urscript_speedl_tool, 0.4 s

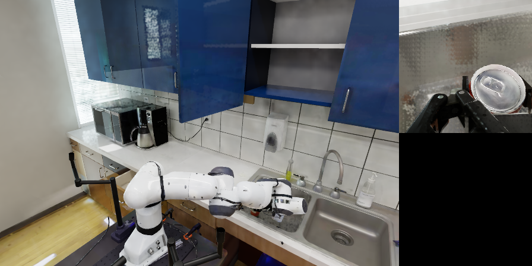R 349 940 1119, -55 52 65, 77 1 64, 58. Camera 1080, 0 37 93, 100 0 0

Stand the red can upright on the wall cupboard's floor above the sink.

speedl(in_tool([0.001, 0.001, -0.001, -0.01, -0.01, -0.02]), a=5)
rq_move(201)
